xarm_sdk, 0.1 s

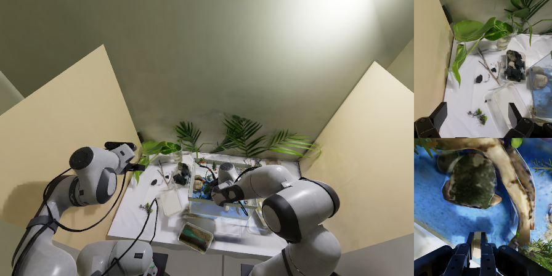R 366 -114 39, -16 -10 -98, 65 -76 -3, 13. L 349 373 389, 47 0 -88, 4 -100 3, 88. Camera -73 -5 1109, 68 4 -73, 10 -99 3
right.set_servo_cartesian([365.5, -114.2, 38.5, -178.2, 10.9, 40.6])
right.set_gripper_position(129)
left.set_servo_cartesian([348.6, 372.9, 389.4, 178.2, -28.2, 3.3])
left.set_gripper_position(849)

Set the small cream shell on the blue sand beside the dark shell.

right.set_servo_cartesian([364.3, -113.9, 39.2, -178.1, 11.1, 40.7])
right.set_gripper_position(30)
left.set_gripper_position(850)
